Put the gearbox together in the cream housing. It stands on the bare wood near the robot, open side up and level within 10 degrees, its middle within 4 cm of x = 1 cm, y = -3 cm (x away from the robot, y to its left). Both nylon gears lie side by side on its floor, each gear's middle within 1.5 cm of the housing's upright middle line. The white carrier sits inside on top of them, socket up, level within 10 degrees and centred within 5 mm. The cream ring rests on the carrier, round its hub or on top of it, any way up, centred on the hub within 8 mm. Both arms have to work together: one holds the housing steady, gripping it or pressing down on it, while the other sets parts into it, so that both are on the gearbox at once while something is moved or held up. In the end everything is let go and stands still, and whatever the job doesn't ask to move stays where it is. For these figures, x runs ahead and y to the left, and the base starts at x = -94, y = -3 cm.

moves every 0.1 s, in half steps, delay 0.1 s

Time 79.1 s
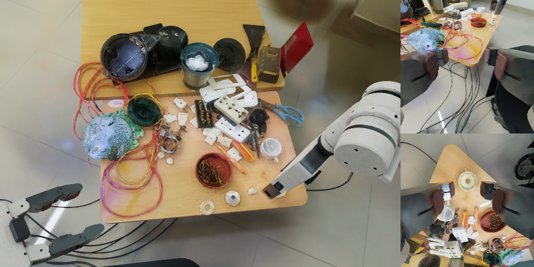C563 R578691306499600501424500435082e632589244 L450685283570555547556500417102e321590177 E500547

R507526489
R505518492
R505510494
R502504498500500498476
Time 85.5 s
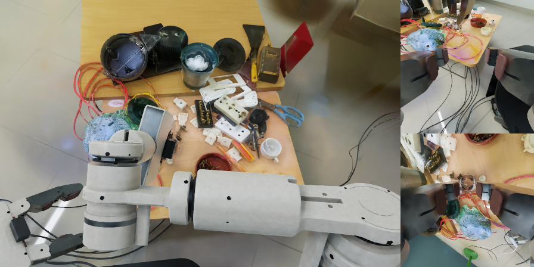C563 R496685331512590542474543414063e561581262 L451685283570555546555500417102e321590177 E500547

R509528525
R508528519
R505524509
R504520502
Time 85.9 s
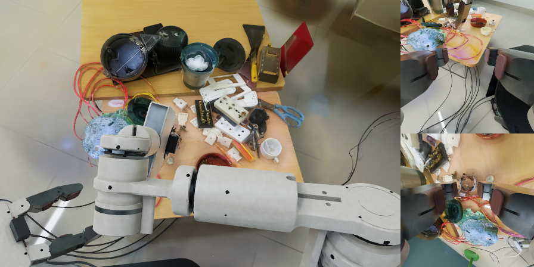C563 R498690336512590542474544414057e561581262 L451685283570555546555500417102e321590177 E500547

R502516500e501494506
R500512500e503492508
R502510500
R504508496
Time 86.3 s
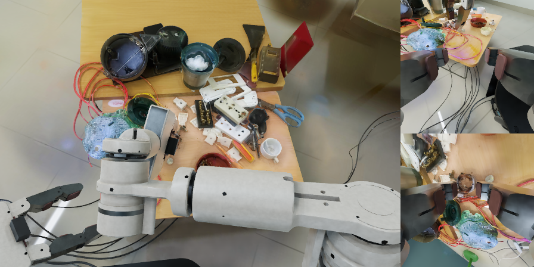C563 R498691336513590542476544414062e561581263 L451685283570555546555500417102e321590178 E500547

R500500500500500500500
R500500500
R500506500
R500504498
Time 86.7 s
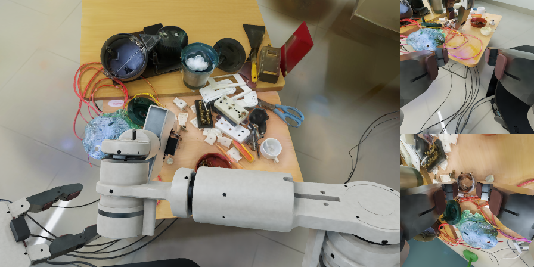C563 R497692336512590543476545414061e561581263 L451685283570555546555500417102e321590177 E500547

R500500498
R500502498
R500504500
R500504498
R502506496
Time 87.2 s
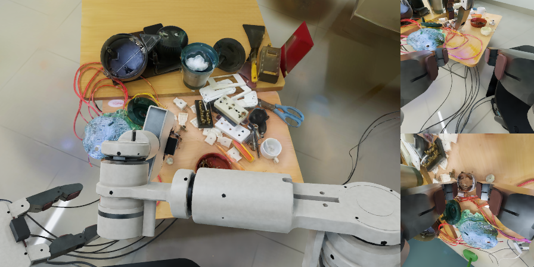C563 R497692336512589543476545414060e561581263 L451685283570555546555500417102e321590177 E500547

R504506496
R513508487498502502500
R514502485e521496512
R520502484e523498512
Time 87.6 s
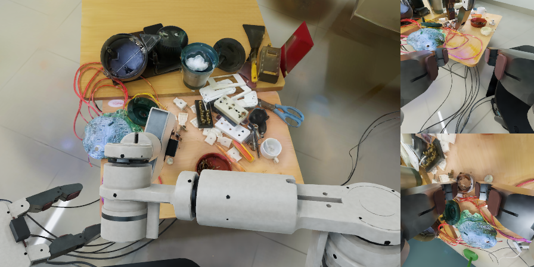C563 R498692334511590543475544414059e564582263 L451685283570555547555500417102e321590177 E500547

R522500484
R524502480498502500500
R524504480
R520502484
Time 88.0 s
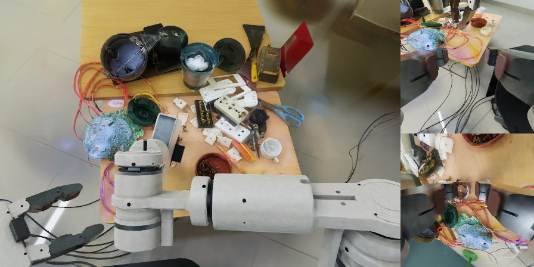C563 R502692331511590542474544414060e568582264 L451685283570555547556500417102e321590177 E500547

R516500486
R511488489
R505476494
R494474497495512506500
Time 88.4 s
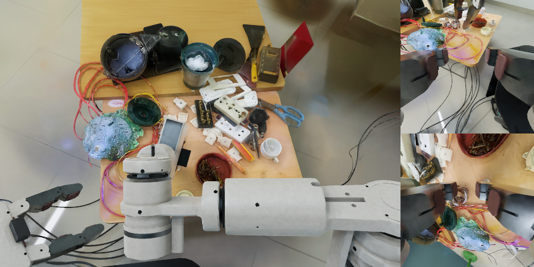C563 R505691328512590541474543413059e570583265 L451685283570555547556500417102e321590177 E500547

R488478499491524509500 Le495494508
R480486500485536512500 Le495494510
R472494499480546516500
R466496498478554520500
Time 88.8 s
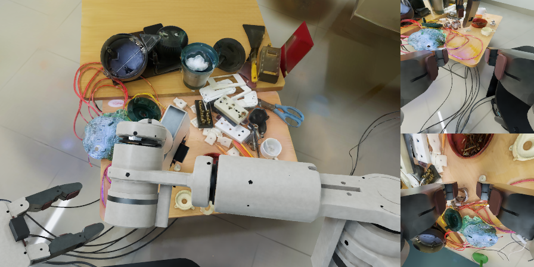C563 R503688327513595528449530419057e565579266 L450684283570554547556500417102e320590178 E500547

R466498498478558522500
R468498499478558522495
R468498499478556522500
R480502496482542516510 L506500501
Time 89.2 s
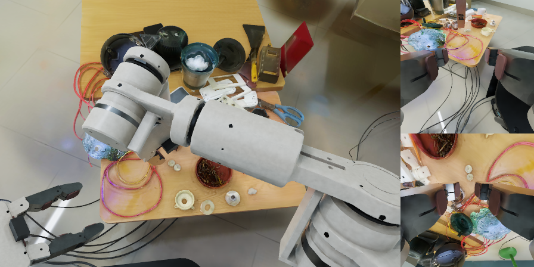C563 R497689326504600507416507446058e556573267 L450684283570554547556500417102e321590178 E500547

R493504493487528509500 L512500501
R503510488493514505500 L538502504500500502500
R511512487e532516503 L560504506498498502500
R513514489 L587500511498498502500
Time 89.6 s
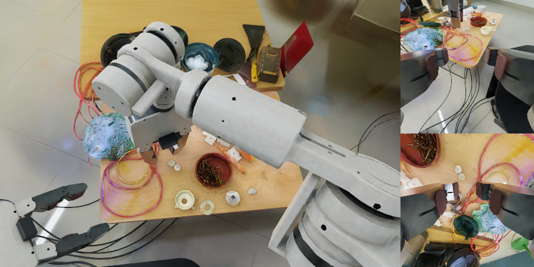C563 R496690324499600501410500457057e555571268 L457686284568556547556500417102e326595179 E500547

R511510495 L601500513498498502500
R504506496 L609496514498498502500e582554527
R502504496 L607498513e590552526
L609498516500498502500
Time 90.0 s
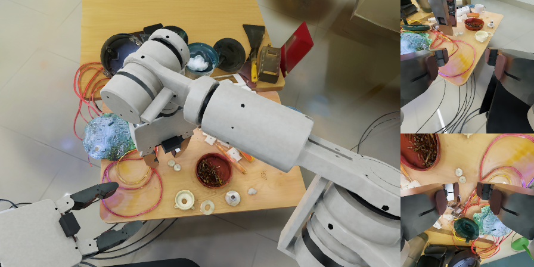C563 R497691324499600501410500456056e558572268 L478686286567558546557500418102e342605183 E500547

R504502496 L607500515498498504500
L601496513498498502500
L593496514500498502500e613534492
Re505490509 L569500509e599524480
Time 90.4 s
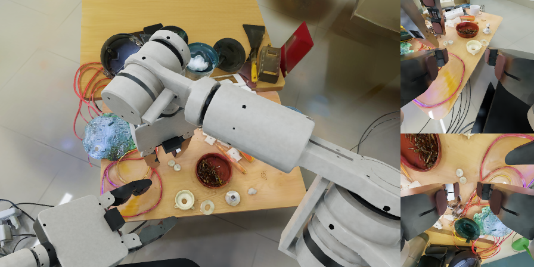C563 R497691324499600501410500457056e558572268 L499687289564561546557502418102e361613186 E500547

Re505490509 L550498507496498500500
R504500504 L522500504
L508496505e517502490
Le512502485
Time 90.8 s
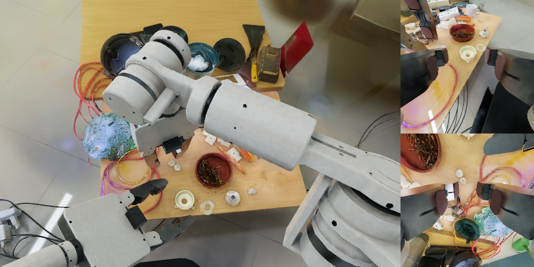C563 R497691323499600501410500457056e559572269 L505687289564562546558501418102e372616184 E500547

hold
hold
hold
hold
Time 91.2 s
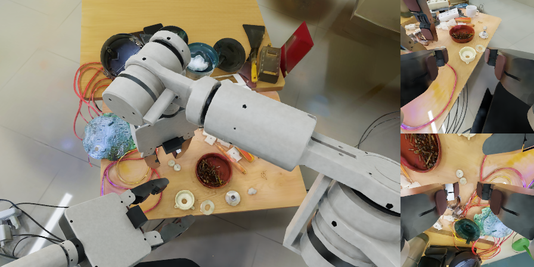C563 R497691323500600501410500457056e559572269 L505687289564562546558500419102e373616184 E500547

hold
R504502498500496498488 L502502502
R506504497500490498488 L506504503
R513508495500484500500 L514510505e536504480
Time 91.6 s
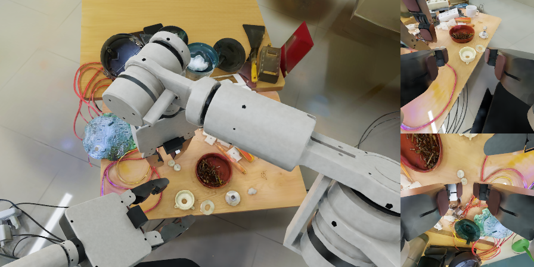C563 R498692323500600501411501454045e560572269 L506687289564562546558500418102e375616183 E500547

R515512493500478500500 L519514510e548504479
R519518494500482498500 L523514508498498498478
R515518494500490498505 L519514510500498500478
R511518493 L515512508500500500508
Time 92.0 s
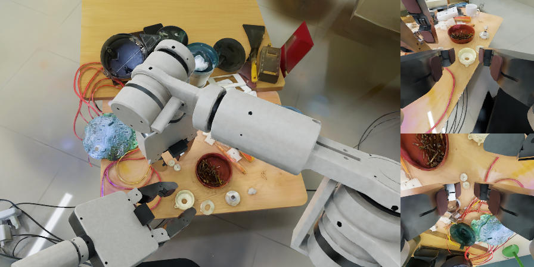C563 R501695322501600501418501443044e562574269 L510690292564562546558500419083e382617181 E500547

R507516495 L511510507
R504512496500500500493 L506508505e528500485
R502508498500500500492 L504502504502500500506e530500479
R502506498 L504500500500498498478
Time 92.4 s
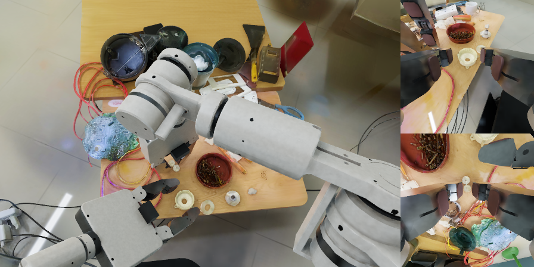C563 R502698321501600501418501443033e563575268 L511692293564561546558501419081e385617181 E500547

R502506498 L502500500500500500479
R500504500500498500507
R500504500 Le513500489
Le515500488
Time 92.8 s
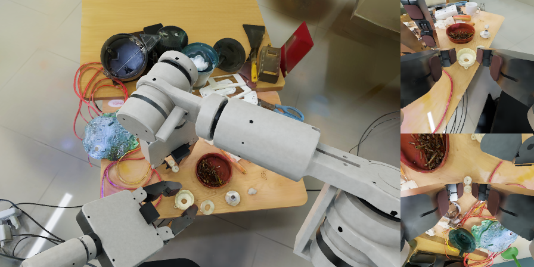C563 R502698321501600501419501442026e563575268 L511692293564561546558501418058e387617179 E500547

R500502498500500500507
R500502498500500500492 L500502500
R500502500500500500491 L500504500
Re507494507 L500504500
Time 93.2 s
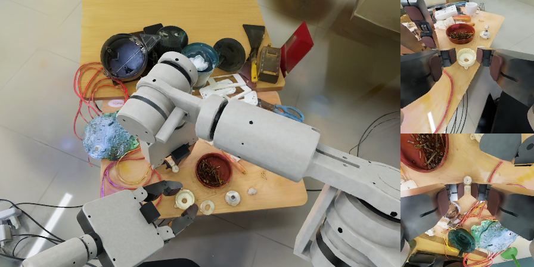C563 R502699321501600501418501442017e563575268 L512692293564561546558501419058e388617179 E500547

Re507492507 L500504498
R500500500 L500500500
R500500500
hold
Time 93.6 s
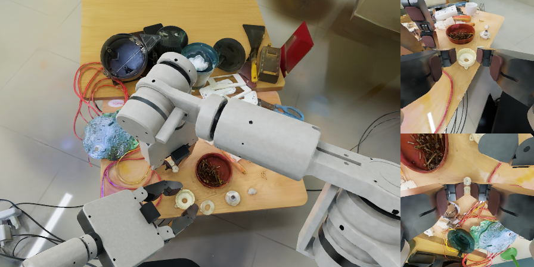C563 R502699320501600501418501442021e563575269 L512692293564561546558501419058e388617179 E500547

hold
L500500498500500500526
L500498498500500500526
R502502500 L500498498500500500507
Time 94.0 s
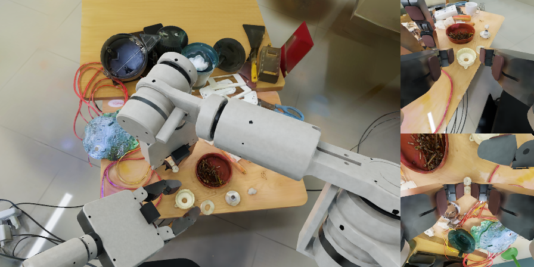C563 R502699320501600501418501442021e563575269 L512693292564561546558501419084e389617178 E500547

R504502502 L502498500
R504502502 L500500500500500500479
L500500500500500500485
L500500500500500500506e511500491
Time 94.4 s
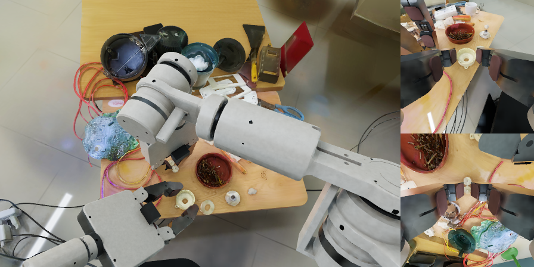C563 R502699320501600501418501442021e563575269 L512692292564561546558501419057e389617178 E500547

Le511500489
L500498498500500500505
L500498500500500500506
L500500500
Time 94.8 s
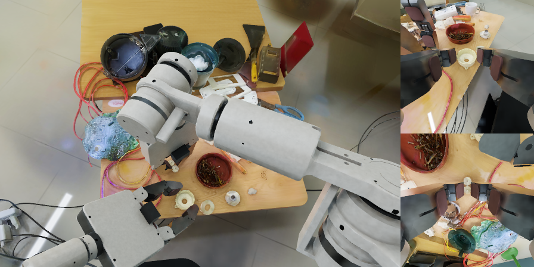C563 R502699321501600501418501442021e563575269 L512692293564561546558501419058e390616177 E500547

L500504500
L500504500
L500504500
hold
hold
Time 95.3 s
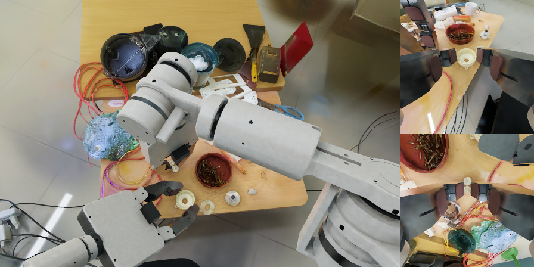C563 R502699321501600501418501442021e564575269 L512692293564561546558501419059e390616177 E500547

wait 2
R500496500
R500492500
R500484500
R500478500
R498482502
